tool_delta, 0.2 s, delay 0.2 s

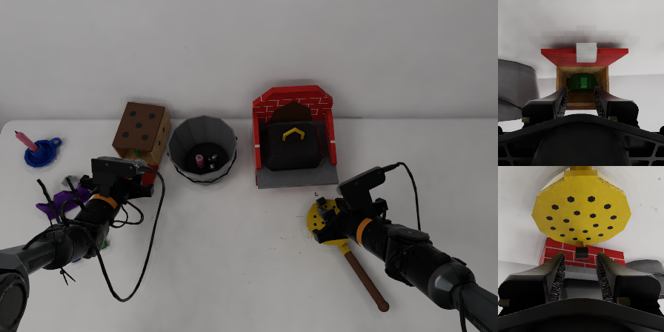R 159 694 245, -28 77 58, -90 0 -44, 34. L -260 717 350, 12 50 86, -99 -1 14, 37. Camera 776, 0 90 44, 100 0 0

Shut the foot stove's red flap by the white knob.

R500500500500500500501 L507504453492533505501
